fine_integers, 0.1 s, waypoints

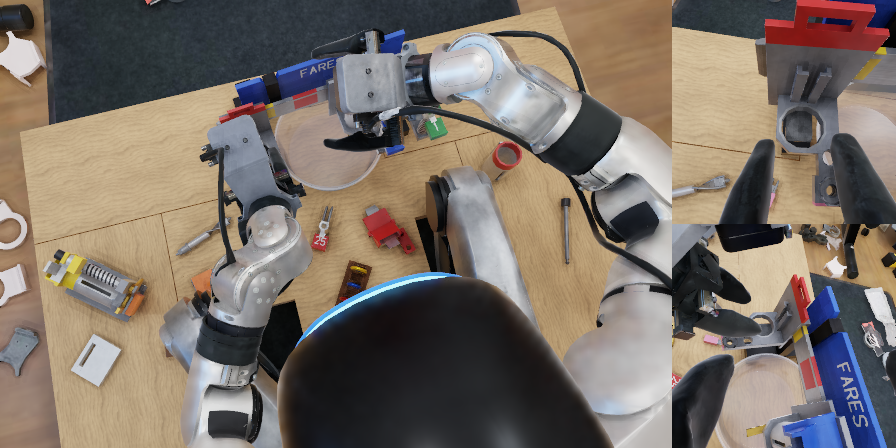R 359 -60 427, 42 70 -58, 90 -26 35, 85. L 361 41 318, 78 -6 -62, -3 -100 6, 34. Camera 118 34 942, 21 -9 -97, -38 -92 0
35905,-5955,42661,-19152,-17303,-12775,8468,36082,4142,31766,27697,45,13330,3401

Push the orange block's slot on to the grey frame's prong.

35887,-5951,42685,-19084,-17289,-12773,8495,34839,7056,31298,28281,952,11023,3072
